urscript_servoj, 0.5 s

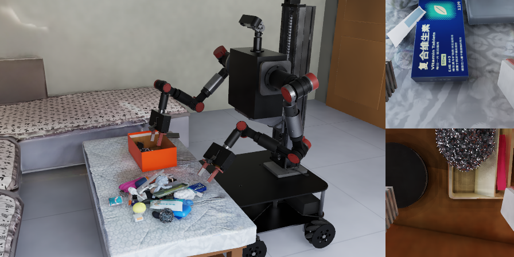R joints 139 -97 -100 -74 4 109 1, 480 -183 101, 24 6 -97, 23 -97 0, 69. L joints -68 -99 154 -111 67 87 -64, 349 202 54, 70 18 -69, 25 -97 1, 68. Camera 943 1677 869, -32 -88 -34, -94 34 0
servoj([2.4262, -1.6976, -1.7448, -1.2878, 0.0624, 1.8945, 0.0163]) # right
rq_move(5) # right
servoj([-1.1885, -1.7197, 2.6882, -1.9329, 1.1674, 1.5171, -1.1129]) # left
rq_move(9) # left

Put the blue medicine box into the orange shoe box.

rq_move(11) # right
servoj([-1.1660, -1.7144, 2.6746, -1.9184, 1.2031, 1.4922, -1.1415]) # left
